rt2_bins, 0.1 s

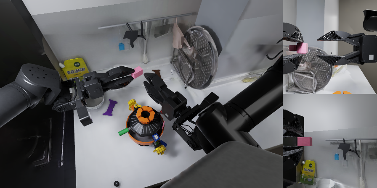R 479 -28 339, 93 38 0, -1 0 -100, 40. L 518 16 337, 11 -99 0, -1 0 -100, 25. Camera 143 81 766, 54 -15 -83, -26 -97 0

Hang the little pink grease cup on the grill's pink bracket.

0 126 127 128 128 128 128 145 128 128 128 128 128 128 255
